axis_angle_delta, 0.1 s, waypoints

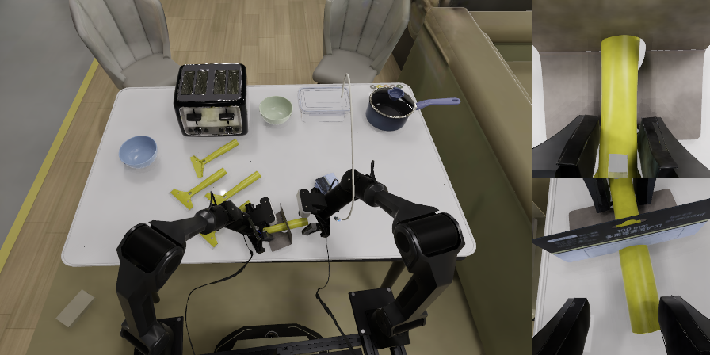R 284 -115 65, -8 52 -85, 100 4 -6, 44. L 279 -2 20, 10 -53 -84, -98 -18 0, 23. Camera -86 27 906, 54 -4 -84, -6 -100 0

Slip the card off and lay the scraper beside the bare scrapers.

right position: -1.0 0.1 1.0; rotation: -0.04 0.04 -1.00 13.5; gripper: 4.4
left position: 0.0 -0.2 0.4; rotation: -0.66 -0.33 0.67 0.9; gripper: 0.0
